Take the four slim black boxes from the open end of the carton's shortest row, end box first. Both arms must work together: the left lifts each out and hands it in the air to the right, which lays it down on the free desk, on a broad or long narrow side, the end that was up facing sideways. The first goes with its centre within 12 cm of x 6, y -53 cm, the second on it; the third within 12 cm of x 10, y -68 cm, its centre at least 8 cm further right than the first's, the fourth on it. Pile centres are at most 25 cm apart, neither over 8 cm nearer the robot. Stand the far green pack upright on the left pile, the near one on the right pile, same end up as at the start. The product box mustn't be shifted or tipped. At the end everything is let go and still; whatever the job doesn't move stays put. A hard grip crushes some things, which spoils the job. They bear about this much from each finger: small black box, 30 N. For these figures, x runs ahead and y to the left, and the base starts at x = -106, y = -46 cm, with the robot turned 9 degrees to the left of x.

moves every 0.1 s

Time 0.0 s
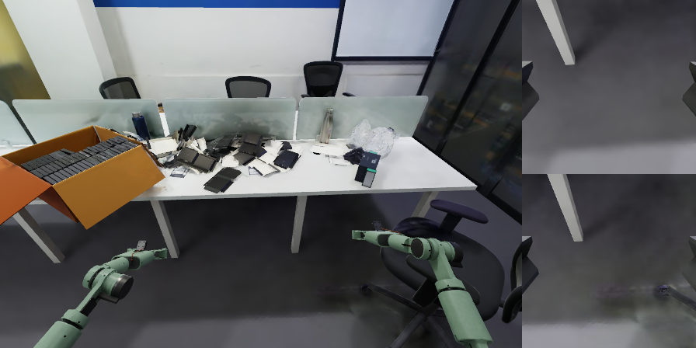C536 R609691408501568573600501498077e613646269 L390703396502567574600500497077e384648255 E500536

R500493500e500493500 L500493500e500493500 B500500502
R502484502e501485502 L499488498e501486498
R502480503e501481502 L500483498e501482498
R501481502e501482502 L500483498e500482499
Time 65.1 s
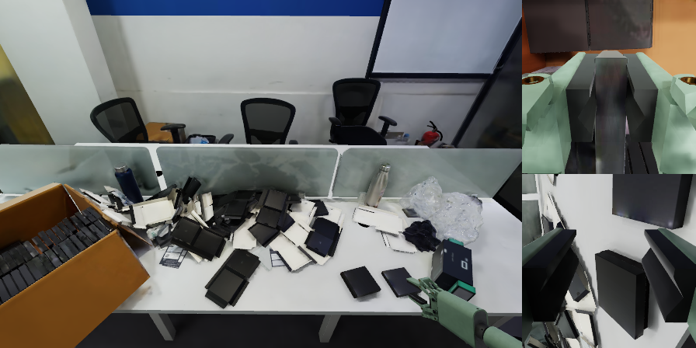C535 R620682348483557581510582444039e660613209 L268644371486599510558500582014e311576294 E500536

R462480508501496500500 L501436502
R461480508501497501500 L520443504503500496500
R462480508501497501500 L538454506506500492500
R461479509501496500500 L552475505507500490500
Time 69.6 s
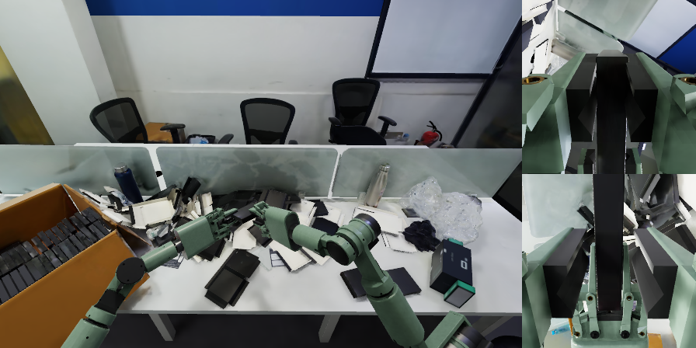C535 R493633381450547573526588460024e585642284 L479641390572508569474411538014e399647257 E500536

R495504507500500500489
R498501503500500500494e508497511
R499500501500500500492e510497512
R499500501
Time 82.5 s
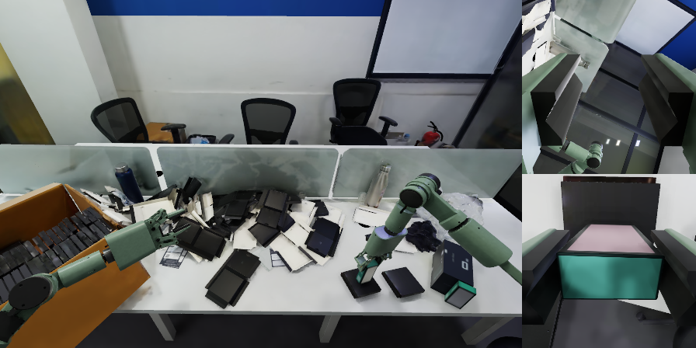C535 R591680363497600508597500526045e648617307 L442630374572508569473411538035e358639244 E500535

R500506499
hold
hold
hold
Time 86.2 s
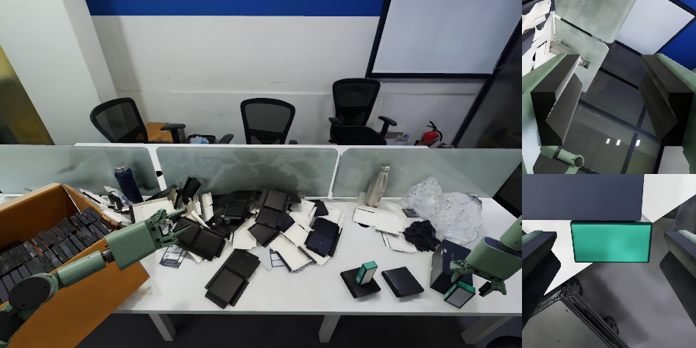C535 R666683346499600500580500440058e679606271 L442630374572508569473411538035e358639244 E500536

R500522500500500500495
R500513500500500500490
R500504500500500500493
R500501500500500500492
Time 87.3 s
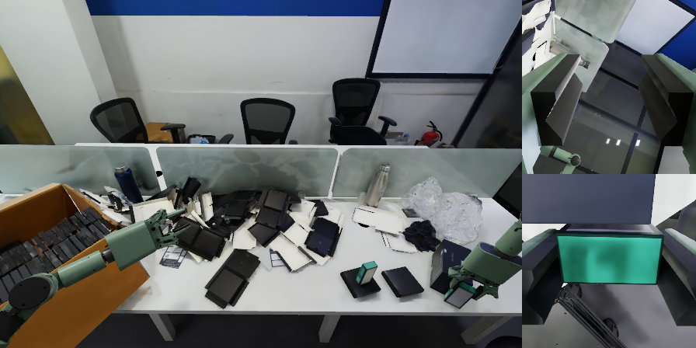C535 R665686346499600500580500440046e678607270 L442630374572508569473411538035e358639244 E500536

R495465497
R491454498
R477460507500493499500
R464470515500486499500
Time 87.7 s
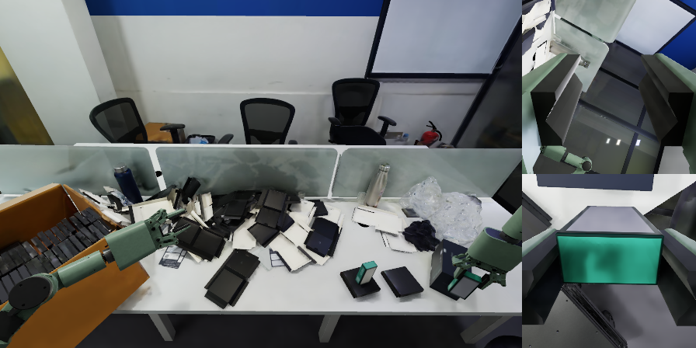C535 R658670347500600499584499446046e679603276 L442630374572508569473411538035e358639244 E500536

R461485525501478500500
R463496532501472500500
R463501534500471500500
R463501535500471500500
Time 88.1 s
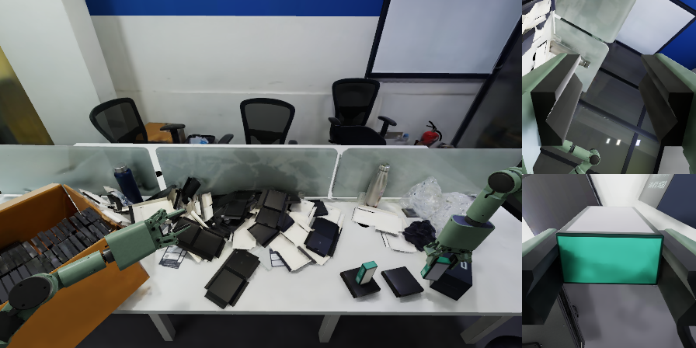C535 R643668359500600500599500485046e671606291 L442630374572508569473411538035e358639244 E500535

R465502531500480500500
R468504526501489500500
R471506520501494500500
R473507517
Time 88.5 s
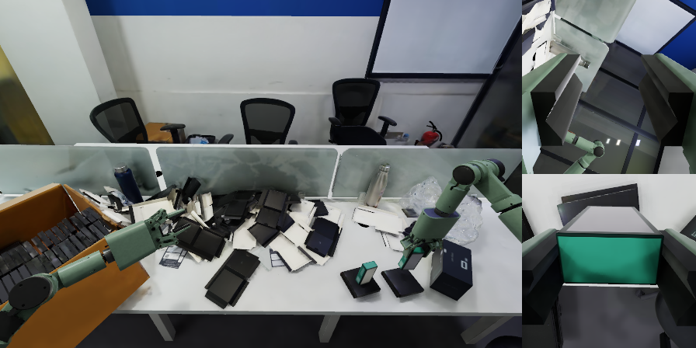C535 R630671369501600500600499501046e662608302 L442630374572508569473411538035e358639244 E500535

R485504510e483507511
R495500503e492504503
hold
hold
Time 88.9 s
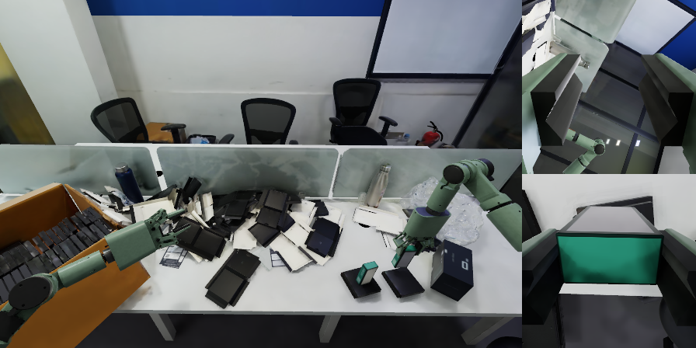C535 R627672371500600501600500501046e659610304 L442630374572508569473411538035e358639244 E500535

hold
R503505491
R505510482
R507513477
R507513475
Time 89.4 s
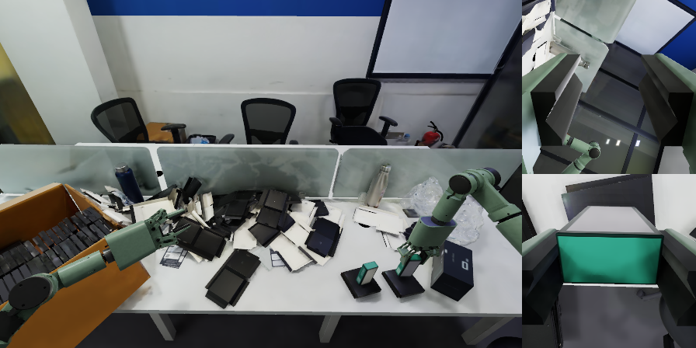C535 R629676363501600500600499501046e662612298 L442630374572508569473411538035e358639244 E500535

R505512483
R503511491
R501509496
R500509499
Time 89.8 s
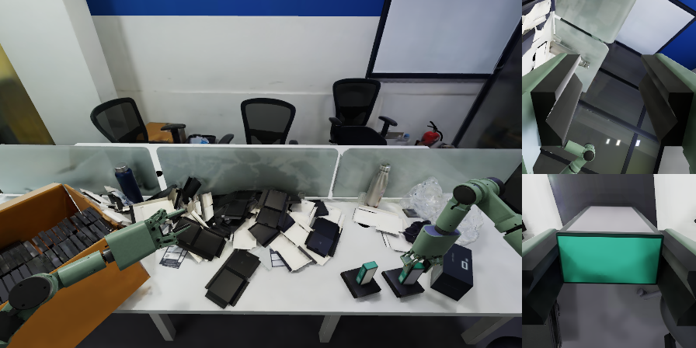C535 R630680360501600501600499501046e664613293 L442630374572508569473411538035e358639244 E500535

R500505500
hold
hold
hold
R500499499499500500523
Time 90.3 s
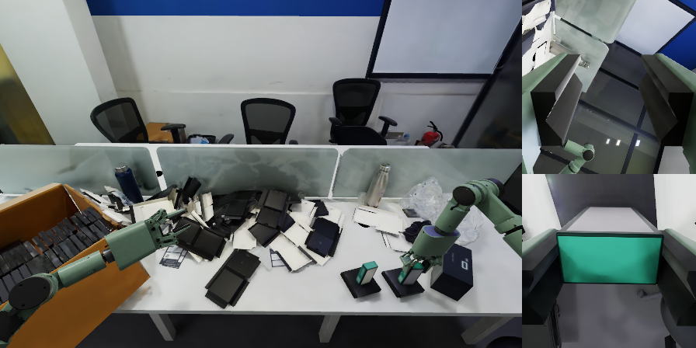C535 R630681360501600501600499501047e664613293 L442630374572508569473411538035e358639244 E500535

R500498500500500500523
R499485500500500500520
R500472500500500500507
R500463500
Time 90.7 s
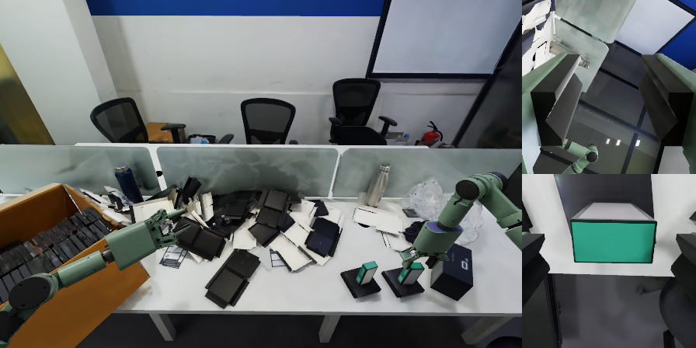C535 R630674360501600500600499501068e664611295 L442630374572508569473411538035e358639244 E500536

R501459498
R501459492
R500460487
R500466485
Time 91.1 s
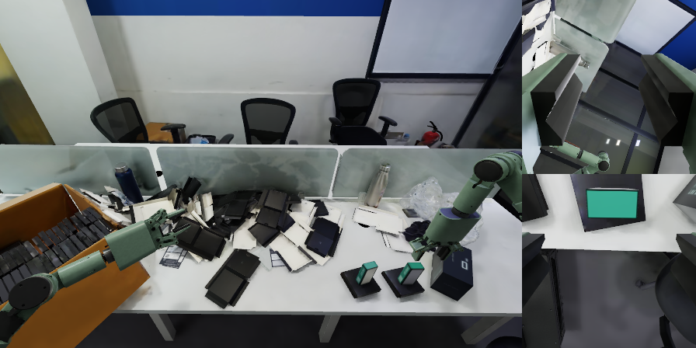C535 R630657356501600500600499501068e667606298 L442630374572508569473411538035e358639244 E500536

R500470484
R501484491
R501494498
hold
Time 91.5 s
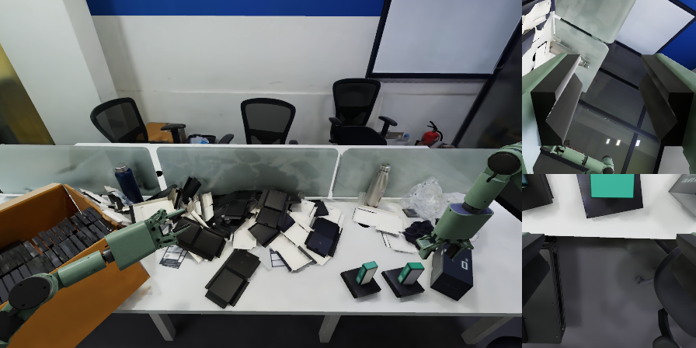C535 R630651352500600501600500501068e668604298 L442630374572508569473411538035e358639244 E500536

hold
hold
hold
hold
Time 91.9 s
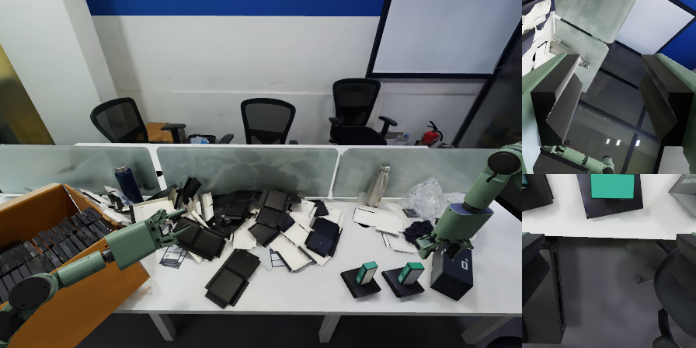C535 R630651353500600501600500501068e668604298 L442630374572508569473411538035e358639244 E500536

hold
hold
hold
hold
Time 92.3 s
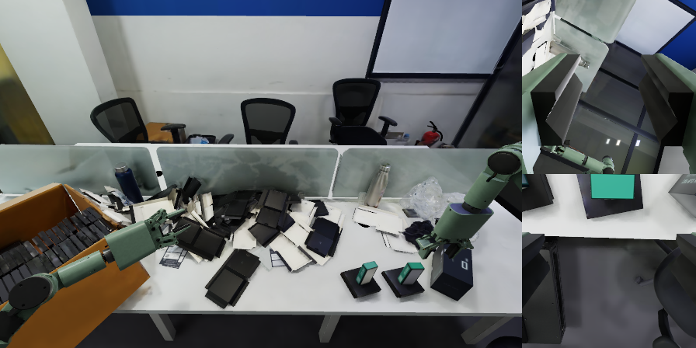C535 R630651353500600501600500501068e668604298 L442630374572508569473411538035e358639244 E500536

hold
hold
hold
hold
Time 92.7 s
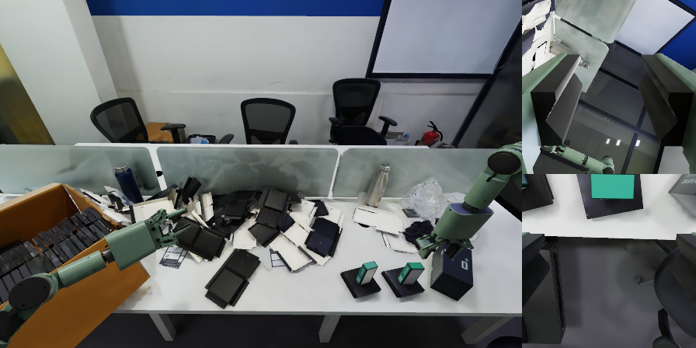C535 R630651353500600501600500501068e668604298 L442630374572508569473411538035e358639244 E500536

done
